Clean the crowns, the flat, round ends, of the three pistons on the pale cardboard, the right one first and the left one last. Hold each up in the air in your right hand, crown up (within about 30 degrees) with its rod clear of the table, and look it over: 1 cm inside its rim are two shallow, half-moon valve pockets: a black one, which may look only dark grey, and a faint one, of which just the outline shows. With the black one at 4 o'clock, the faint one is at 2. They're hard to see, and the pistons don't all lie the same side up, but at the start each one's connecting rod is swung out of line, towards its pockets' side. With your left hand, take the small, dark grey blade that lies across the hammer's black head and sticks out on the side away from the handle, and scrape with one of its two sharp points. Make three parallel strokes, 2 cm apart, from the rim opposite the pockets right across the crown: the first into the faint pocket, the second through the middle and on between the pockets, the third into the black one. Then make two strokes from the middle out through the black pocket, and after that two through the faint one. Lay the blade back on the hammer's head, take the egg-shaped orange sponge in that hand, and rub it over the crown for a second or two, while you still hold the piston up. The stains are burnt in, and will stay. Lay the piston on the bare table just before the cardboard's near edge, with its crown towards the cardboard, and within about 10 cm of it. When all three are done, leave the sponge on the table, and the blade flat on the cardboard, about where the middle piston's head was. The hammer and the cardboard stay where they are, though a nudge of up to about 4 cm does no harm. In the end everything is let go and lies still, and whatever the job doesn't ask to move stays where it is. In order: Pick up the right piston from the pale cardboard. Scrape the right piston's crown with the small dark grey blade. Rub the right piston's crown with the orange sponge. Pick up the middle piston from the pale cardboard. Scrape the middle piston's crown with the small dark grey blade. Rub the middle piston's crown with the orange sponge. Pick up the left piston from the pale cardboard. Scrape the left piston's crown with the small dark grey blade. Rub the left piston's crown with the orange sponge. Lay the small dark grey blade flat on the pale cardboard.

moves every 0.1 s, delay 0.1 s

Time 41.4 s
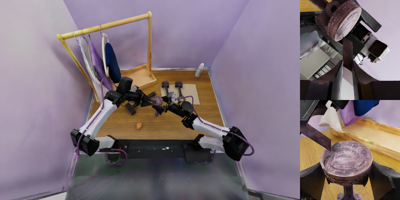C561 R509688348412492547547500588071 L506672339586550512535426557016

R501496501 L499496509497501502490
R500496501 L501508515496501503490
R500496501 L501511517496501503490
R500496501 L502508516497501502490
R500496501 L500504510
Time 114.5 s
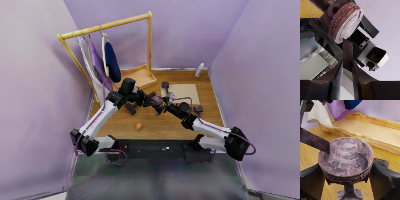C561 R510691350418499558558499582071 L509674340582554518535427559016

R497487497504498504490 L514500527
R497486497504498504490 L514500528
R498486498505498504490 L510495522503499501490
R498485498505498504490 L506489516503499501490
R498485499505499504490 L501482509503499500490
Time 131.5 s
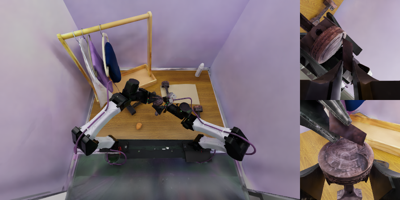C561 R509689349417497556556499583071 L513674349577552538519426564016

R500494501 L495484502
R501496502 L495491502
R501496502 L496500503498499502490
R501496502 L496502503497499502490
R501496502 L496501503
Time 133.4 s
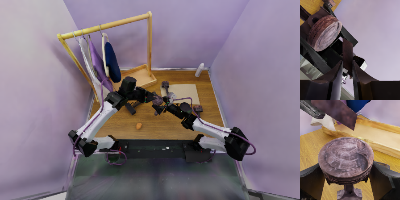C561 R509688349417495555555499583071 L508666345576552539518425564016

R500497500 L477508461500502504490
R500497501 L480515468498502505490
R500497500 L475521478503504508490
R500497500 L471523488507507510490
R500497500 L467530500511511514490
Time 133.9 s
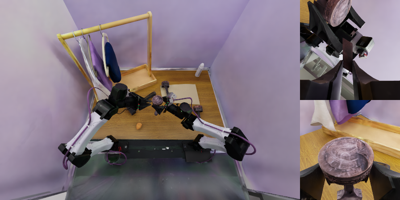C561 R509688349417495555555499583071 L500663334577551540521422559016

R500497500 L464534508514514515490
R500497500 L465535508516518516490
R500497500 L468535508517521516490
R500497500 L469536507517522516490
R500497500 L469534507517523516490
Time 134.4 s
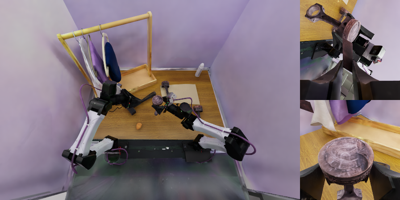C561 R509688349417495555555499583071 L484671341571556543540418541016

R500497500 L469531507518523515490
R500497500 L469530507519523515490
R500497500 L473528505520523514490
R500497500 L477528504521523514490
R500497500 L483530502521522513490
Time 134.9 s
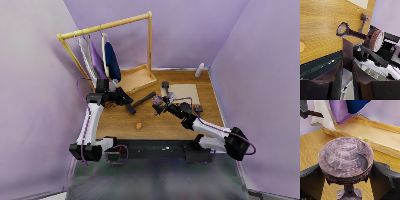C561 R509688349417495555555499583071 L471682348567561542561422514016

R500497500 L486536501520522513490
R500497500 L488542501519521513490
R500497500 L489543503520520513490
R500497500 L489541506521519513490
R500497500 L489540508522519513490
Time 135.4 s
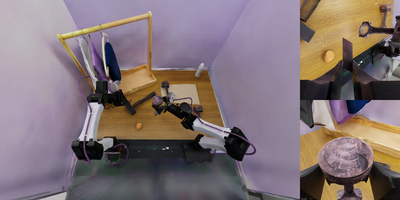C561 R509688349417495555555499583071 L465694349566563540574435482016

R500497500 L488538509523518514490
R500497500 L487538509524518514490
R500498500 L487539509524517514490
R500498500 L486539509524517515490
R500498500 L486538510525516515490
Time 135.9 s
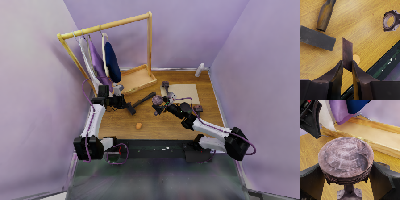C561 R509688349417495555555499583071 L460708352565564541575453454016

R500498501 L485536510525516515490
R500498500 L484537511525516515490
R500498501 L485536511525516515490
R500498500 L488538510523515514490
R500498500 L491538509520513512490
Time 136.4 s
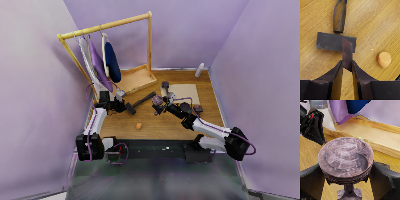C561 R509688349417495555555499583071 L455721354563563545570480431016

R500498500 L494530508514509509490
R500498500 L496527507510506506490
R500498501 L498524506507503504490
R500498500 L500525503504502503490
R500498500 L501524500
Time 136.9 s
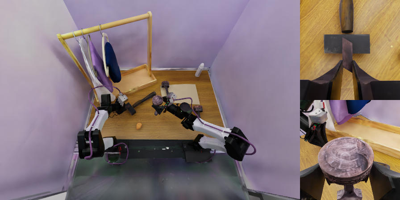C561 R509688349417495555555499583071 L453730357562561548563497422016

R500498501 L502521500
R500498501 L504518499
R500498500 L505518498
R500498501 L505517497
R500498500 L507515496
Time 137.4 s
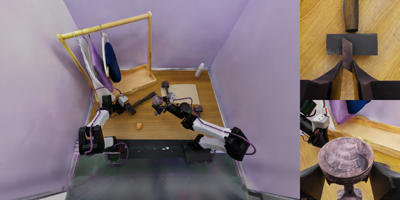C561 R509688349417495555555499583071 L453734360561561550563500423016

R500498501 L509514496
R500498500 L509512495
R500498501 L508512494
R500497500 L506511492497499499490
R500498500 L505511491497499499490
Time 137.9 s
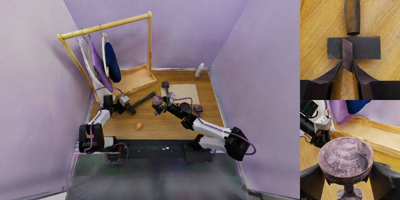C561 R509688349417495555555499583071 L454736361561561551563502422016

R500497500 L505511490496500499490
R500497500 L505511490496500499490
R500497500 L505508492497500499490
R500498500 L503506494
R500497500 L501503498
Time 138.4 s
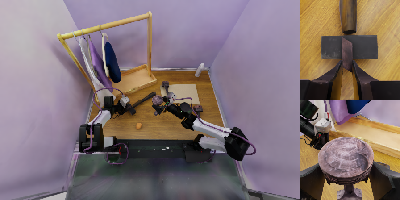C561 R509688349417495555555499583071 L455738359561562549563500422016

R500497500
R500497500
R500497500
R500497500
R500498500
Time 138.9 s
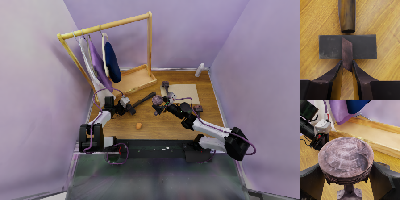C561 R509688349417495555555499583071 L455738359561562549563499422016

R500497500
R502498500 L500500500500500500524
R505497500 L500499500500500500524
R509498500 L499498499500500500522
R514498500 L498497498
R514499498 L495491496
R511504495 L493484494
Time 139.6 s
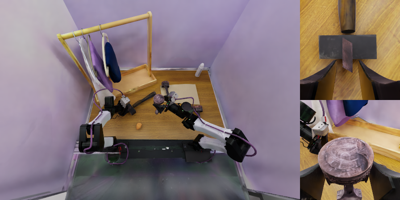C561 R511685350418492557557498582071 L455738359561562549563499422039

R505511493498497498490 L496475489498499501500
R501517493497497497490 L498466488498497501500
R499519493496497496490 L507467483496493504531
R500518494496498496490 L514474476491488506531
R500517494496498497490 L523488467486483508522
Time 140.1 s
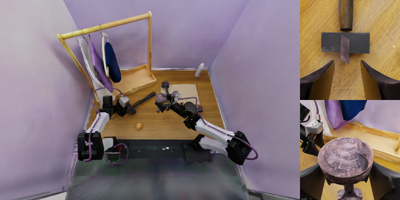C561 R514683351419489557558497582071 L455731355559563551565500424058

R500516494496498497490 L523495464483479509500
R499515495497498497490 L511498475486479508500
R499510496498498498490 L507499477486476509500
R499504498 L508498477487474509500
L507495483491478508500
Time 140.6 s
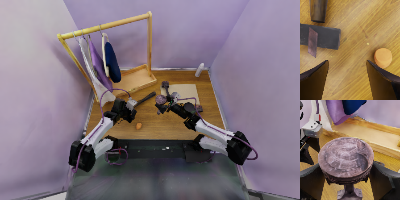C561 R514687349418494556557498582071 L466731342545577546575495434069

L511494479490478508500
L510495479490475509500
L507495484492478508500
L509496482492480508500
L504497485493479508500
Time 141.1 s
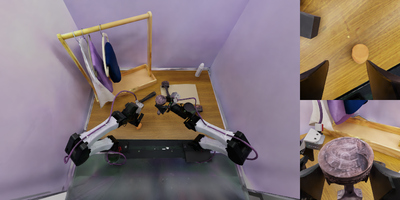C561 R514687349417494556556498583071 L474731332530586541585495447069

L506496486493481508500
L506495488495485506500
L502497492497486505500
L500498494498488505500
L501498495499490504500
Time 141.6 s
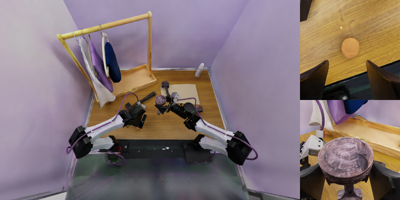C561 R514687349417494556556498583071 L477732327518591536592497462069

L501498496499491504500
L501497498500492503500
L500498499500494503500
L500499500501495503500
L499498502501496503500
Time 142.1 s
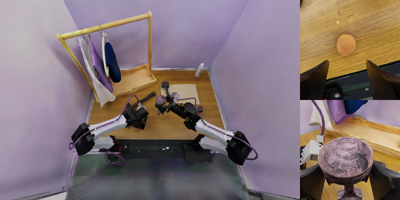C561 R514687349417494556556498583071 L479734324513593534595498469069

L498496503502497503500
L497495504502498502500
L497494504503498502500
L498493504503498502500
L497493504503498502500
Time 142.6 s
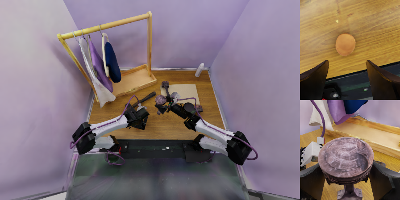C561 R514687349417494556556498583071 L479735323512594534596499471069

L498494503
L498495502
L498497501
hold
hold
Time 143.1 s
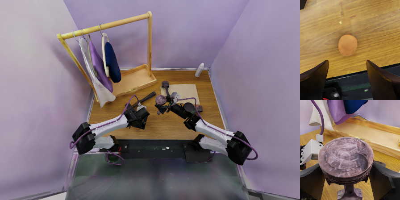C561 R514687349417494556556498583071 L478734324509593536596501472069

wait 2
L502504501
L502508503
L503518506500501499500
L504527509
L503535510
L501538509
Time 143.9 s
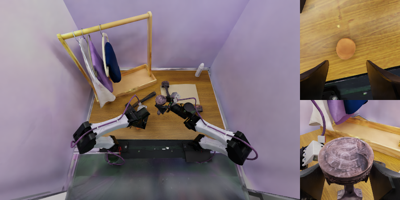C561 R514687349417494556556498583071 L480736326510592537596501472069

L501530509
L502523507
L502515505
L500512502
L497512499
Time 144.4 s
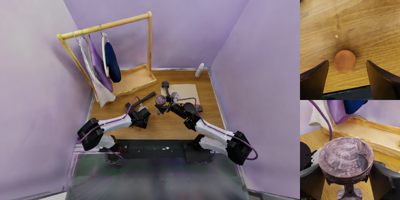C561 R514687349417494556556498583071 L481743329510592538596501472069

L496512498497502501500
L495512498497501501500
L495510497497501501500
L498506497498501500460
L500502498499501499460
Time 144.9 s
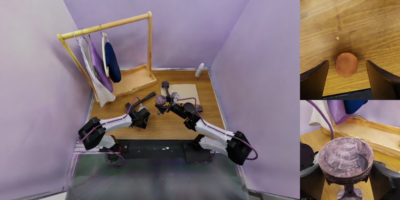C561 R514687349417494556556498583071 L480746329509593536596502471064

L501500500500501499460
L501500500500500500467
L500499500500500500470
L500499500500500500470
L500499500500500500470
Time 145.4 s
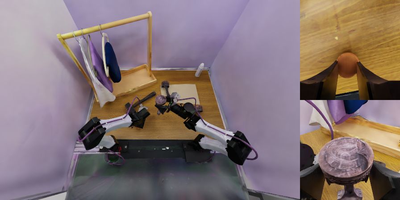C561 R514688349417494556556498583071 L480746328510593535595501470031

L500494500
L500490500
L500475500
L501460501500501499490
R498498500 L505446503502504497490
R497498500 L506441503502506495490
R495498500 L503445500501507496490
R492496499 L501449498500510497490
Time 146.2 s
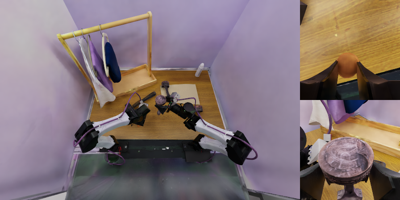C561 R514688349417495556556499583071 L483733330515592537594497467031

R489494498 L502450497500512497490
R487492497 L504448497501514496490
R489489497502500502490 L502459497501511497490
R491486499503500503490 L502458497501511496490
R492483500504500503490 L502457497501512495490
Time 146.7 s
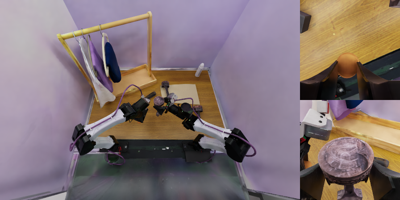C561 R511692349417498556556499583071 L485716331524590536590493456031

R491482500504500503490 L505450499502513494490
R491482499504500503490 L505457499502511494490
R492480499504499503490 L506457497502512494490
R494479499504499504490 L505458496501513495490
R494478500505499504490 L507450497502514494490
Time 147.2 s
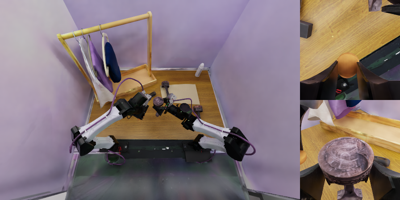C561 R510693349417499556556500583071 L487703332534587535583489445031

R495478500505499504490 L507460499502511494490
R495479500505499504490 L510465499501512495490
R495480500504499504490 L512467498500514495490
R496484499504499503490 L516462500500516494490
R498491499 L523457503502517492490
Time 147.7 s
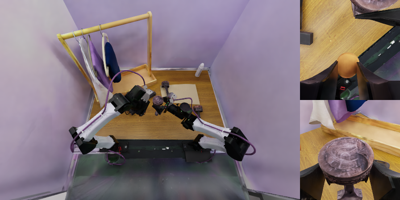C561 R509689349417496556556499583071 L491688333545583532574485434031

R499496500 L525458502502519491490
L526463501502518492490
L528466505502518492490
L529468508502518492490
L523474506501514493490
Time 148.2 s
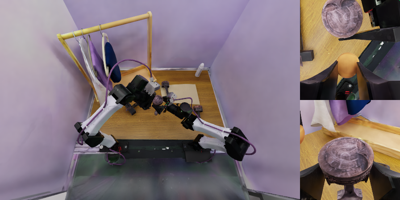C561 R509688349417494555556499583071 L501674337558577525559482421031

L521483510500511495490
L517491510499509496490
L517492513500507496490
R501498500 L515495513500505497490
R501498500 L512495510500504497490
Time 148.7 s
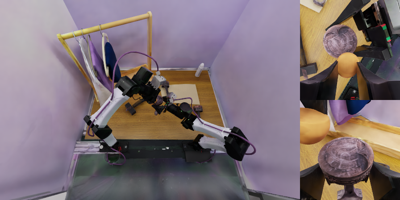C561 R509688349417495555556499583071 L509671344563575520550480416031

R501498500 L510493508500503497490
R501498500 L507493506500503497490
R501498500 L507493505500503497490
R501498500 L506494503500503497490
R501498500 L506494503500502497490
